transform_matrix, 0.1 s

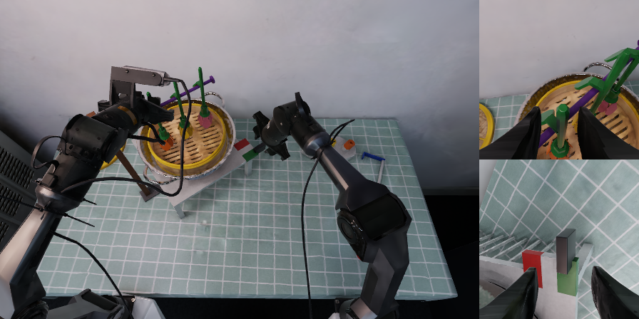R 429 -80 167, 29 20 -94, -75 -56 -35, 39. L 396 183 380, 82 -8 -57, -13 -99 -5, 27. Camera -17 -15 849, 50 1 -87, 1 -100 0
right matrix: 0.592 -0.753 0.287 0.429 -0.806 -0.556 0.203 -0.080 0.006 -0.351 -0.936 0.167; gripper: 0.039
left matrix: 0.556 -0.129 0.821 0.396 -0.118 -0.990 -0.076 0.183 0.823 -0.055 -0.566 0.380; gripper: 0.027

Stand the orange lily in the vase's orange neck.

right matrix: 0.585 -0.755 0.295 0.429 -0.811 -0.551 0.199 -0.081 0.012 -0.355 -0.935 0.166; gripper: 0.040
left gripper: 0.028
